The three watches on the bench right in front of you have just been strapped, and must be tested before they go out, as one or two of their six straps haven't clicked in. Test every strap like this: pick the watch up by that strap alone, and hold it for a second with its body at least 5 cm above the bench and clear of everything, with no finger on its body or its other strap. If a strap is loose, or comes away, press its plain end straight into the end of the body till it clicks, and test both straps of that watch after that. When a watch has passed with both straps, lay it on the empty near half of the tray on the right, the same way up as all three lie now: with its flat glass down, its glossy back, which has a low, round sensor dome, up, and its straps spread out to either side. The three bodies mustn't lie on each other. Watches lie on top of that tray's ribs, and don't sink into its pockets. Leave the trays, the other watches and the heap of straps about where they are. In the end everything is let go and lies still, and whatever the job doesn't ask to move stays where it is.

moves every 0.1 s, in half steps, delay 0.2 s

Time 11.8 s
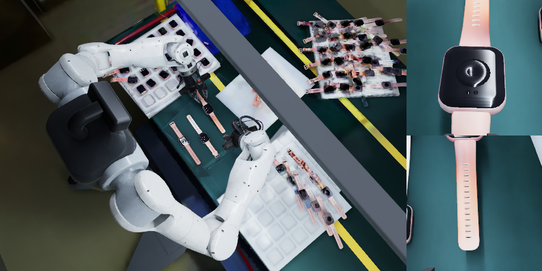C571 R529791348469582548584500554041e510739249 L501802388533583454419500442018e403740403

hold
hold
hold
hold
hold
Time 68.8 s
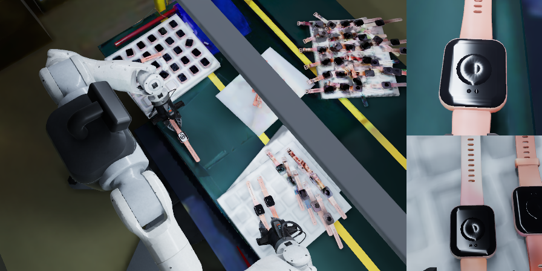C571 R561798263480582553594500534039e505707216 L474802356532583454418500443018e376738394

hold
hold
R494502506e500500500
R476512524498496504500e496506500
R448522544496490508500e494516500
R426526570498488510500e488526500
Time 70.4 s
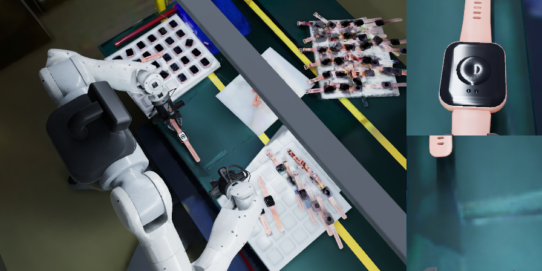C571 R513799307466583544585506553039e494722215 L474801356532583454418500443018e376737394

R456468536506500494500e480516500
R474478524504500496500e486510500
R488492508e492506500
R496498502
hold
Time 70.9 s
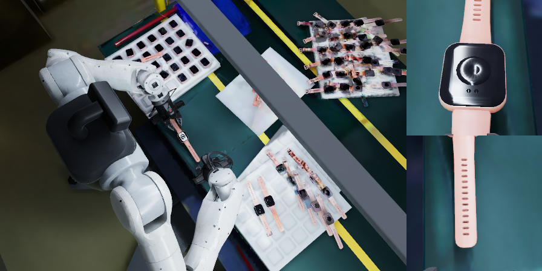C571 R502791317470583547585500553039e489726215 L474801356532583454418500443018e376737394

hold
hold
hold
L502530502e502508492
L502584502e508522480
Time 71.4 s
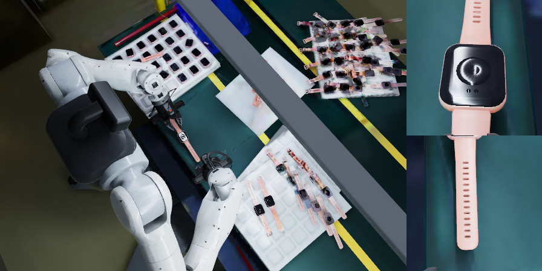C571 R502791317470583547585500553039e489726216 L474801356532583454418500443018e376738394

L496598498e510524476
L492556494e504512486
L496516496
L500504498
L500504498
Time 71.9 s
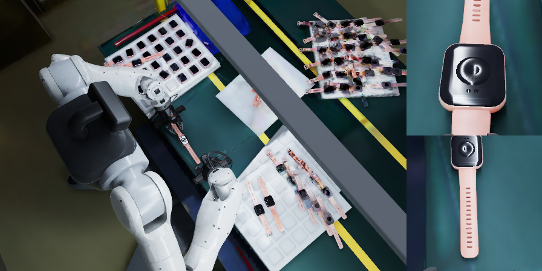C571 R502791317470583547585500553039e489726216 L474815357532583454418500443018e378741391

hold
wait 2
L500504500
L500506500
L500508500
L500508500
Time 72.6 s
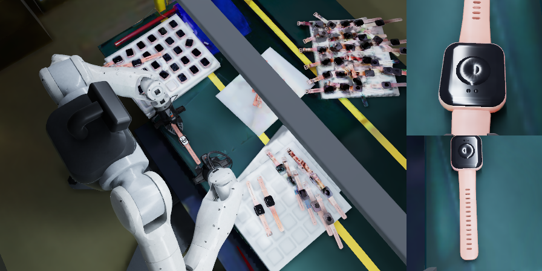C571 R502791317470583547585500553039e489726216 L474816357532583454418500443018e378741391

L500508500
L500506500
L500506500
L500508500
L500508500
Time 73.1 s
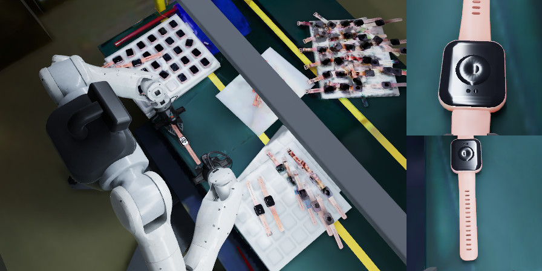C571 R502791317470583547585500553039e489726216 L474818356532583454418500443018e378742391

L500506500
hold
hold
hold
hold
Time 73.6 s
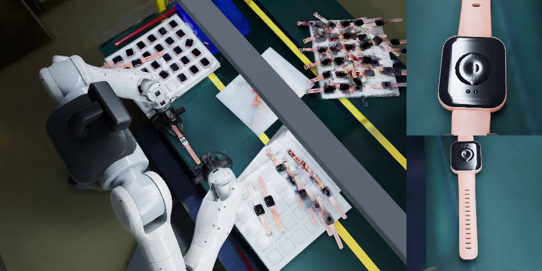C571 R502791317470583547585500553039e489727216 L474819356532583454418500443018e378742390

R498508506502502500500e496506504
R492528520502506502500e494524514
R482556536500508504500e492544530
R472570558500508504500e494560546
R461574576e496566558
R451570586502498500500e500564566
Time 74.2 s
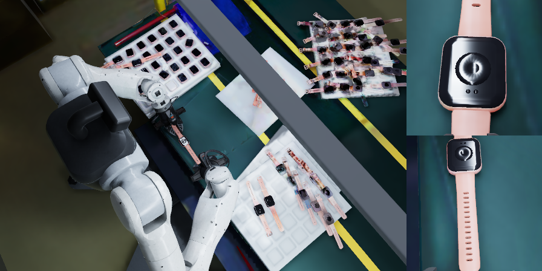C571 R499799321470583548586502550039e488732219 L474819356532583454418500443018e378742390

R449558584504494498500e502556568
R456540574504494496500e504544558
R472524550e504526540
R492506524e502512520
R504500508
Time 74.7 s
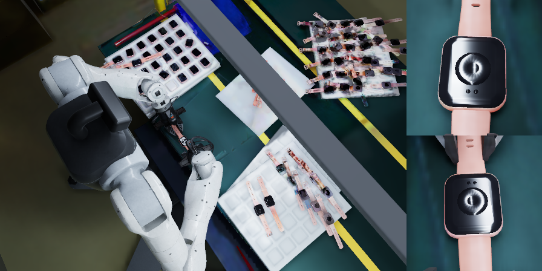C571 R486815338470583548585501553039e487745233 L474819356532583454418500443018e378742390

hold
hold
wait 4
R500504498 L500500500500500500523
R498506498 L500500500500500500523
R498508498 L500500502500500500518
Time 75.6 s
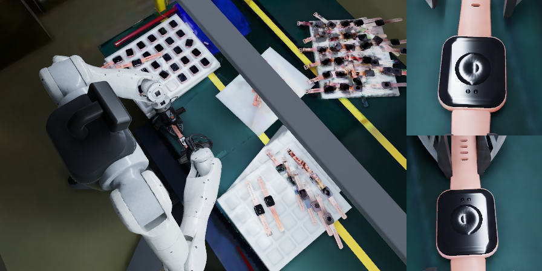C571 R486815340470582548585500553039e488746235 L474819356532582454418500443019e378742390

R496508498500502500500
R496508498
R496508498 L500498502
R498508498 L500494502
R496508500 L500492502
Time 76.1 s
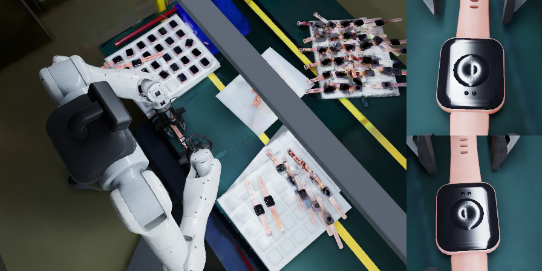C571 R486817340471583548586500552039e487746235 L474819356532582453418500443038e378742390

R496508500 L500490500
R498508500 L502488496
R498508500 L500486496
R498506500 L500488496
L500494496
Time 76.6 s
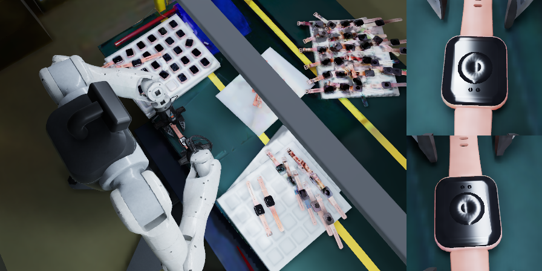C571 R486819340471583548586500552039e487747235 L474818357532583454418500442039e378742391

L500496496
L500496496
L500496496
L500496496
L500496496
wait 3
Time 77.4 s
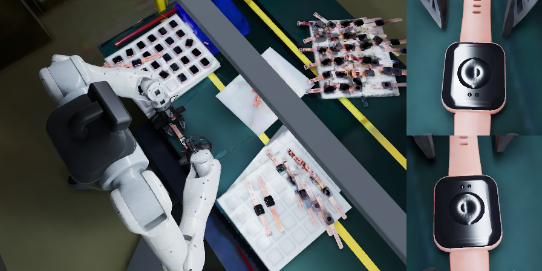C571 R485819340471583548585500552039e486747235 L474817357532583454418500443039e378741391

hold
R498502498500502500461 L500488500
R498502498500502500461 L500476500
R502502498500500498475 L502472500
R504502498500500498483 L502476500
R504500498498500498483 L500478500
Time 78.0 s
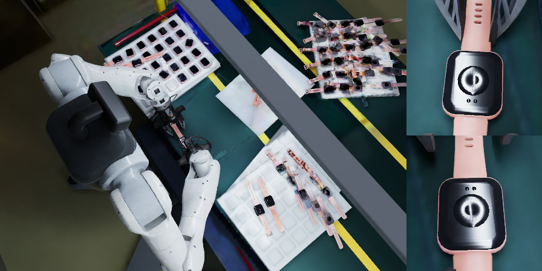C571 R485819340470582549586500552017e486747235 L474814356532582454418500443039e377741392

R504502498498500500483 L500488502
R504502498 L500488502
R504500498 L498486504
L498484504
L498486504
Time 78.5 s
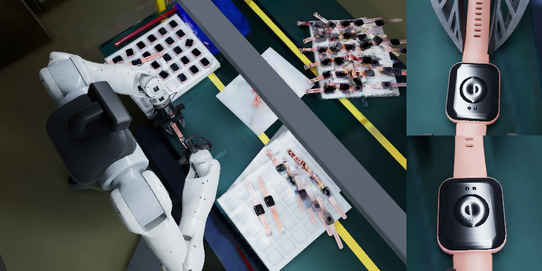C571 R485819340470582549586500552017e486747235 L474809357532582453418500443039e377739393

L498492502
R502490500 L496486506
R502476500 L494478508
R500466502 L496474510
R498464506 L494474508
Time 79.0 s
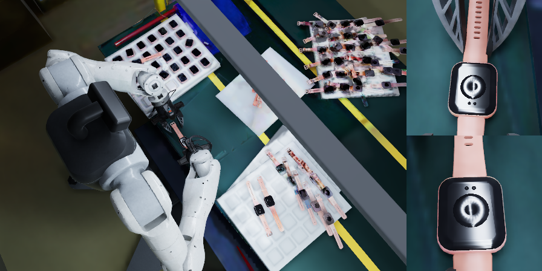C571 R485818339471583547586501551017e487746235 L473805358532582453418500443039e375737394

R496476504 L496484506
R496488506 L500496502
R496494504
R496494504
R496494504
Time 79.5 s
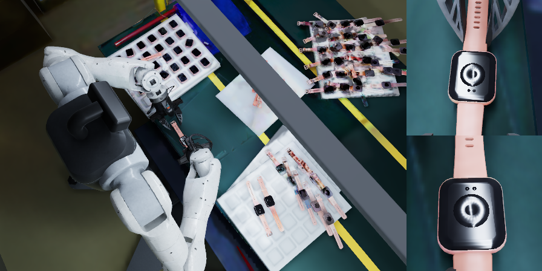C571 R486814339471583548586501551017e487746234 L473801359532582454418500443039e374735396

R496494504
R496494504
R498496504
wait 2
R502496498e496498496
R512488490502504502490e492496488
R524480478504508506490e484490476
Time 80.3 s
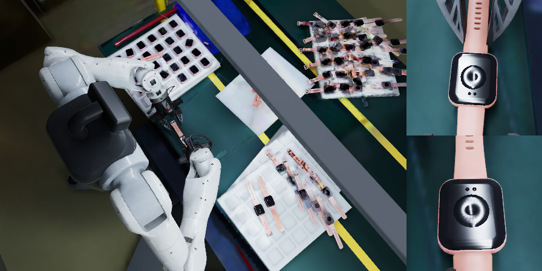C571 R486813340471583548586500552017e487745233 L473801359532582454418500443039e374736395

R534474462504508508490e480484466
R542468448502508508490e476478460
R546462436502508506490e474472456
R546458428504506504490e472466452
R541458424e474464454
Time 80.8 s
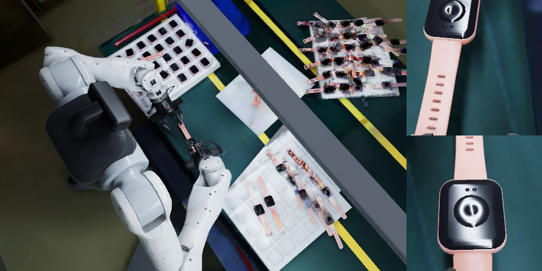C571 R495805333470579554589502546017e483742227 L473801359532582454418500443039e374736395

R537460424500502500490e478464458
R532460430e480464462
R522466438498498498490e484466468
R516474452e490474476
R506486470498498498490e494484486
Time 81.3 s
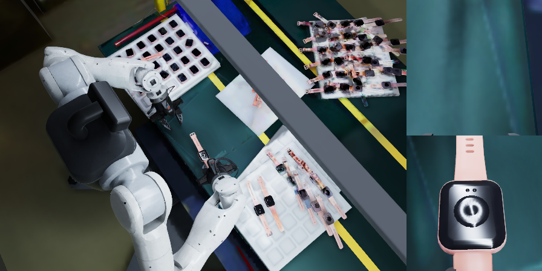C571 R506793316471577557590501544017e478734217 L473801359532582454418500443039e374736395

R500496486e496492494
R496500496
hold
hold
hold
